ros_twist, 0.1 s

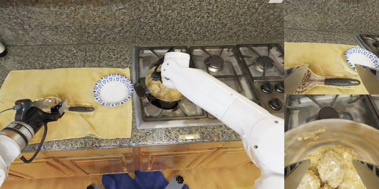R 674 -186 100, 53 -11 -84, -21 -98 0, 73. L 561 275 172, 87 -25 -42, -20 -97 15, 85. Camera 171 -8 770, 54 -7 -84, -10 -99 2

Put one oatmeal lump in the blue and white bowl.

right_twist: {linear: {x: -0.003, y: -0.002, z: -0.010}, angular: {x: 0.00, y: 0.00, z: 0.00}}
right_gripper: {position: 0.071}
left_twist: {linear: {x: 0.000, y: 0.000, z: 0.000}, angular: {x: 0.00, y: 0.00, z: 0.00}}
left_gripper: {position: 0.085}
